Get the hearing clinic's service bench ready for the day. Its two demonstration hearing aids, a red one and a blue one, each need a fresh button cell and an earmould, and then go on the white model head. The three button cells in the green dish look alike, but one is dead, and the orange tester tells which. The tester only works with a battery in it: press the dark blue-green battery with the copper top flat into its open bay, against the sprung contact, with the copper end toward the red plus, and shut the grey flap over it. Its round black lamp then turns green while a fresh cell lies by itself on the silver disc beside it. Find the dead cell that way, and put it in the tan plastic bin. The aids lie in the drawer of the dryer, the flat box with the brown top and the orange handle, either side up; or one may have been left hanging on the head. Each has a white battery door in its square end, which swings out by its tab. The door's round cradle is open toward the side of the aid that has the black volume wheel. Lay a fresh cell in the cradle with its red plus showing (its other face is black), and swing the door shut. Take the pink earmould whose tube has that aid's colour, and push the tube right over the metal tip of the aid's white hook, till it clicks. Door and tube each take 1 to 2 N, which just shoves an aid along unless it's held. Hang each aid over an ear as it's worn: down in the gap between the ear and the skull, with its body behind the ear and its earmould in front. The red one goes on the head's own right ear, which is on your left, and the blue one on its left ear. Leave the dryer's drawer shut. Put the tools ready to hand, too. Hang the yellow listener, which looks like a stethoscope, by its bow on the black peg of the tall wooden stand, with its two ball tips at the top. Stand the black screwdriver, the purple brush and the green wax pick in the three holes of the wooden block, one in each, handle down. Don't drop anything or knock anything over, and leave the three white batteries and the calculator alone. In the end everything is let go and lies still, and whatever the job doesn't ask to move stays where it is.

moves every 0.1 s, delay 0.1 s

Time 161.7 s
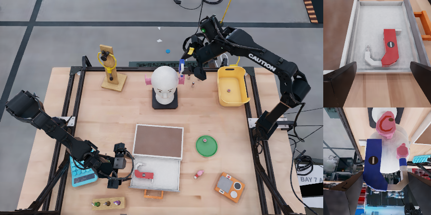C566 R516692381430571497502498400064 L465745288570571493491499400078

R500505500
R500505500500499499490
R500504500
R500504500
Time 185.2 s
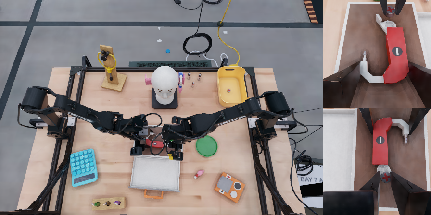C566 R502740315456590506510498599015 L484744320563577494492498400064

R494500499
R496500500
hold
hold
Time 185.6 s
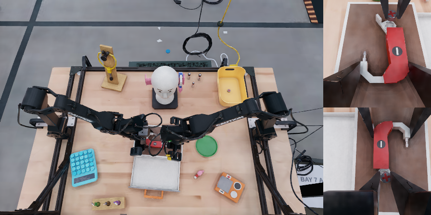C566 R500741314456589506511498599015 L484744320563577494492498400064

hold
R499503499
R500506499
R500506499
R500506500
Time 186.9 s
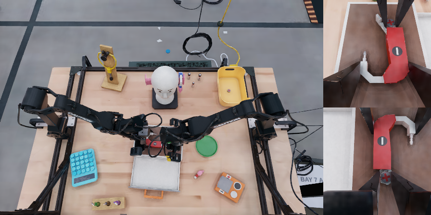C566 R500745314456590506511498599024 L484744320563577494492498400064

hold
hold
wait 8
R500492503500500502500
R501483507500500504500
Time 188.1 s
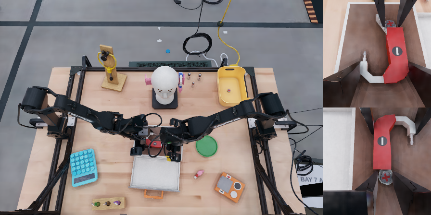C566 R500744314456589506511498599022 L484744320563577494492498400064

R502487519501500511485
R502496529502500517485
R502508525502500515485
R501512517501500510495
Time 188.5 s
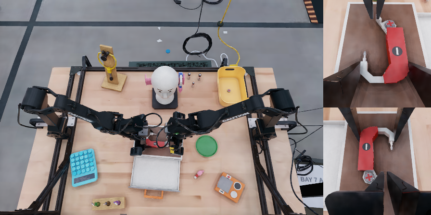C566 R500741324440580508511498599000 L484744320563577494492498400064

R503514504500499504500
R506513498
R510508490
R511504486
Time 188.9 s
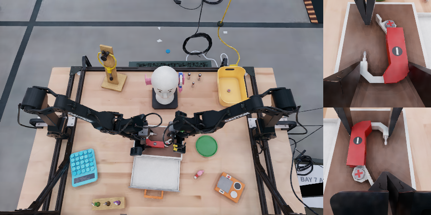C566 R503746323438578507510499599000 L484744320563577494492498400064

R509501483
R506500481
R502500480
R499499480
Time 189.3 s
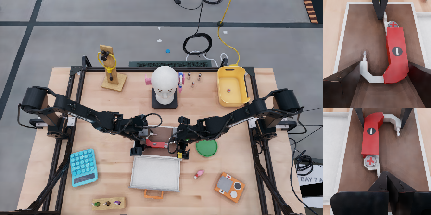C566 R505746316437578508510498599000 L484744320563577493492498400064

R495499482
R491500483
R487500487
R485499489
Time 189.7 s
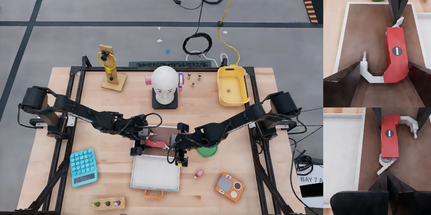C566 R502746309438578508510498599000 L484744320563577493492498400064

R487499493
R488499496
R494500499
R497499500
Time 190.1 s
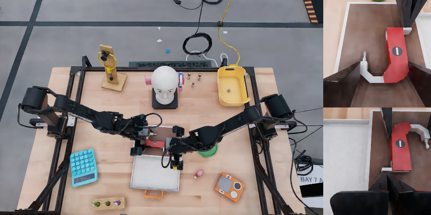C566 R498746307438578508510498599000 L484745320563578494492498400064

R503498501
R506496501
R506487501
R504478501
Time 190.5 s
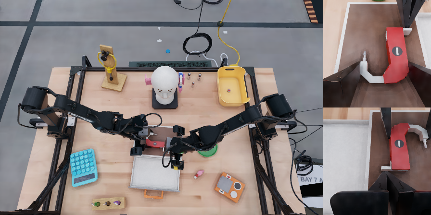C566 R500744307438578508510498599000 L484744320563577494492498400064

R502483501
R500495501
hold
hold
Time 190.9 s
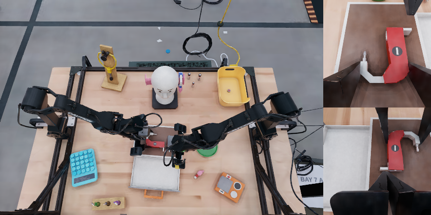C566 R500740308438578508510498599000 L484744320563577494492498400064

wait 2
R513497493500493500514
R528496487500485499508
R523499489500488498505
R522500490500488498500
R528500487500485499505
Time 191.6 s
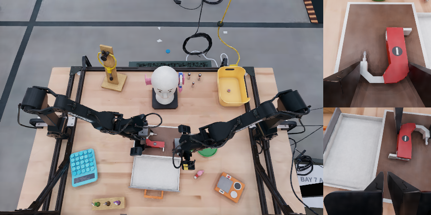C566 R508738304438578498495499600006 L484744320563577494492498400064

R521501490500488499505
R521503490500488499509
R526504488500486500506
R534509483500482500509
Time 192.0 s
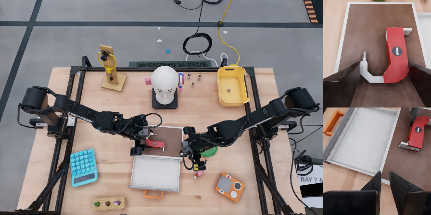C566 R519739299441579485475499597016 L484744320563577494492498400064

R534510484500482500506
R522507490500488500500
R520509491500489501507
R521510490500488501506
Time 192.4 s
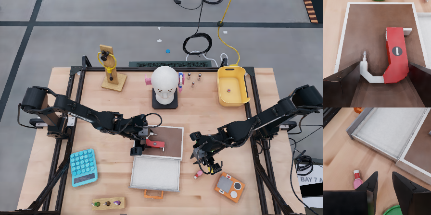C566 R529742294443578474458499591024 L484744320563577494492498400064

R523511489500487500500
R517509492500490501507
R514509493500492501507
R512507495500494501500
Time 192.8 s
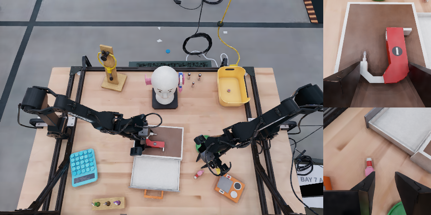C566 R536746290447578466444499583033 L484744320563577494492498400064

R510506496500495500500
R508505497500496500500
R506503497500497500500
R504503498500498500500
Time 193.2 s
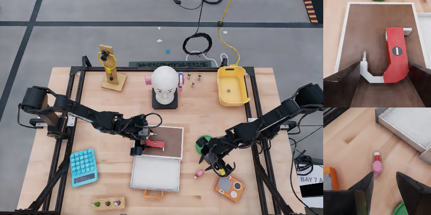C566 R540747289449577463439499580033 L484744320563577494492498400064

R504503498500498500500
R505503498499497500500
R505504498500497500500
R504502498
